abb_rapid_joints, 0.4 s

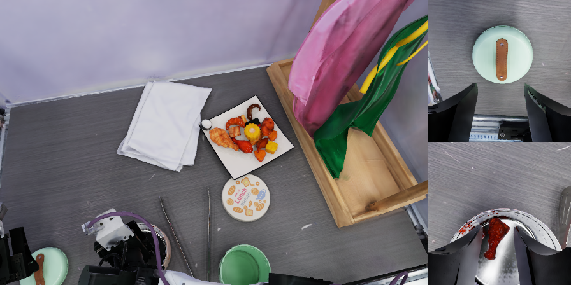R joints 71 132 102 -22 39 38, 265 183 56, 75 24 -62, 32 -95 3, 41. L joints 25 83 61 -52 7 22, 250 418 102, 29 1 -96, 5 -100 0, 57. Camera 147 2 769, 42 -10 -90, -22 -98 0
T_ROB_R: MoveAbsJ [70.8,131.9,101.8,-22.4,39.2,37.5], vmax, fine, tool0;
T_ROB_R: g_MoveTo 40.7;
T_ROB_L: MoveAbsJ [25.3,83.4,61.1,-52.1,6.6,21.6], vmax, fine, tool0;
T_ROB_L: g_MoveTo 57.1;

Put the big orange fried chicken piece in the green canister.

T_ROB_R: MoveAbsJ [69.3,123.2,107.9,-31.1,37.0,32.5], vmax, fine, tool0;
T_ROB_R: g_MoveTo 40.0;
T_ROB_L: g_MoveTo 57.6;
